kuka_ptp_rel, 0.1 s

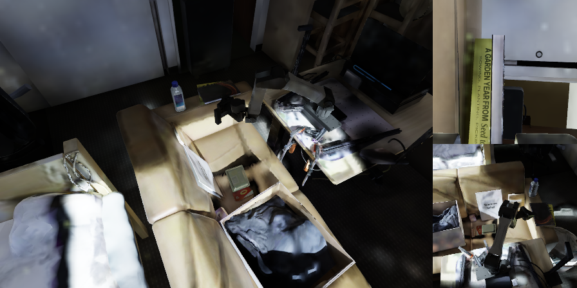R joints -34 157 71 76 48 -82, 323 -404 -47, 14 -98 -11, 0 -11 99, 8. Camera 853 442 877, -29 -51 -81, -87 49 0

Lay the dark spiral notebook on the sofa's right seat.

PTP_REL {A1 0.52, A2 -2.51, A3 -1.60, A4 -0.94, A5 0.56, A6 0.12}
GRIP(0.0)
